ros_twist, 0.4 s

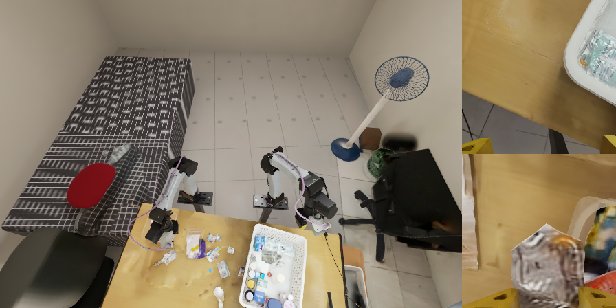R 230 -307 88, 6 2 -100, 18 -98 -1, 29. L 198 354 265, 40 14 -91, 33 -94 0, 55. Camera 482 18 1269, -54 -3 -84, -6 100 0

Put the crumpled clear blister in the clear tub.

right_twist: {linear: {x: -0.028, y: -0.123, z: -0.011}, angular: {x: 0.01, y: 0.00, z: -0.55}}
right_gripper: {position: 0.026}
left_twist: {linear: {x: 0.000, y: 0.000, z: 0.000}, angular: {x: 0.00, y: 0.00, z: 0.00}}
left_gripper: {position: 0.055}
